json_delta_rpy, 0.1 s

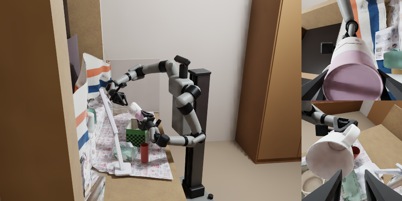R 449 5 312, -42 81 -41, 78 56 29, 31. L 367 82 250, 32 -88 37, 34 -25 -90, 65. Base. Camera 836 1590 930, -32 -88 -34, -94 34 0

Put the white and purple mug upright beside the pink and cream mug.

{"right": {"position": {"x": -3.0, "y": 7.8, "z": -3.1}, "rotation": {"roll": 0.0, "pitch": 0.3, "yaw": -0.3}, "grip": 0.36}, "left": {"position": {"x": -0.3, "y": -0.3, "z": 0.2}, "grip": 0.28}}
